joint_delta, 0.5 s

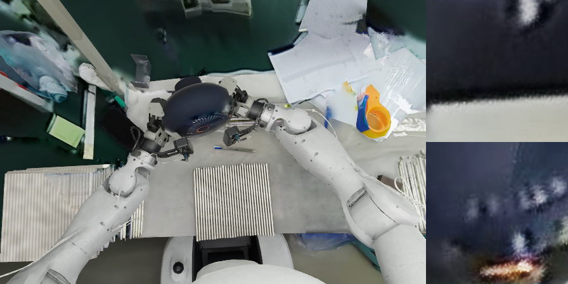R joints -45 -73 29 -44 -124 19 -41, 522 21 128, 46 89 -3, 24 -9 97, 121. L joints 71 -53 -39 -80 126 25 2, 486 152 128, 86 -50 -10, -21 -19 -96, 121. Camera 248 44 904, 17 -1 -99, -7 -100 0

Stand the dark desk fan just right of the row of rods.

R488539499407494496525499 L505516503440528502470499
